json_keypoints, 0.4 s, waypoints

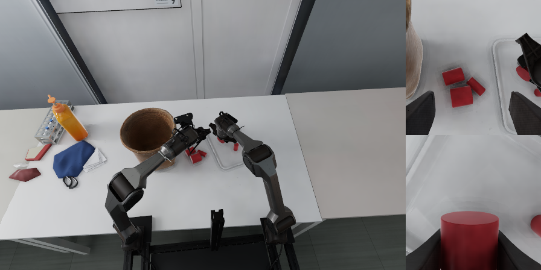R 462 -122 57, 25 -8 -96, -64 -76 -10, 45. L 358 33 240, 56 -2 -83, 18 -97 14, 69. Camera -192 -12 1057, 56 0 -83, -4 -100 -3
{"right": {"points": [431.7, -112.0, 173.1, 483.2, -97.3, 60.8, 441.0, -146.8, 54.1]}, "left": {"points": [290.7, 34.8, 339.6, 365.8, -10.7, 246.4, 349.6, 76.4, 233.7]}}

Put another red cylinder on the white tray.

{"right": {"points": [465.7, -131.5, 174.5, 506.6, -130.0, 61.2, 493.4, -144.6, 58.0]}, "left": {"points": [304.0, 18.3, 275.5, 378.8, -11.1, 175.5, 350.1, 74.6, 169.8]}}
